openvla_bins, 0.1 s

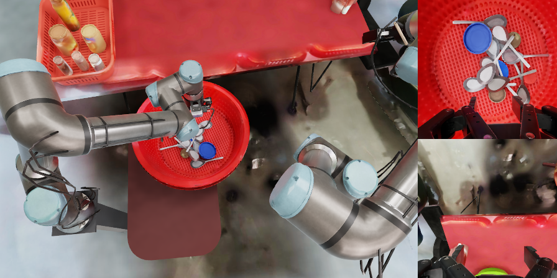R 501 -297 842, -4 -16 99, -99 11 -2, 87. L -59 -111 1198, -1 34 94, -99 15 -7, 57. Camera 1116, -1 -34 -94

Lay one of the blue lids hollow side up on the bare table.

128 128 128 128 128 128 254 138 141 134 129 116 109 49
